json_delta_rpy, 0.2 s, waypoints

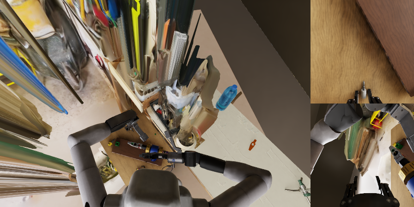R 253 81 183, 3 98 -19, 34 -19 -92, 44. L 490 203 -37, 13 14 -98, -72 69 0, 24. Camera 37 12 1202, 47 2 -88, 5 -100 1

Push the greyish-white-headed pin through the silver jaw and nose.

{"right": {"position": {"x": 0.1, "y": 0.0, "z": 0.0}, "rotation": {"roll": -0.1, "pitch": 0.0, "yaw": 0.0}, "grip": 0.63}, "left": {"position": {"x": 0.3, "y": 2.1, "z": -1.3}, "rotation": {"roll": 0.2, "pitch": 0.1, "yaw": -0.1}, "grip": 0.31}}
